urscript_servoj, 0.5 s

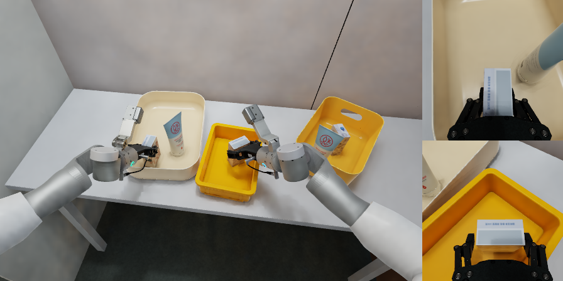R joints 65 36 -72 -85 80 39 -17, 616 -50 82, 64 43 -64, 55 -83 -1, 71. L joints -71 55 82 -93 -101 29 33, 600 244 77, 74 -12 -66, -15 -99 1, 29. Camera 69 1 762, 64 5 -76, 8 -100 0
servoj([1.1327, 0.6300, -1.2488, -1.4759, 1.3950, 0.6835, -0.2941]) # right
rq_move(4) # right
servoj([-1.2388, 0.9584, 1.4345, -1.6276, -1.7708, 0.4987, 0.5779]) # left
rq_move(153) # left

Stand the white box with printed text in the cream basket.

servoj([1.1405, 0.6047, -1.2592, -1.4387, 1.3839, 0.6854, -0.2846]) # right
rq_move(51) # right
servoj([-1.2388, 0.9584, 1.4345, -1.6276, -1.7702, 0.4976, 0.5777]) # left
rq_move(51) # left
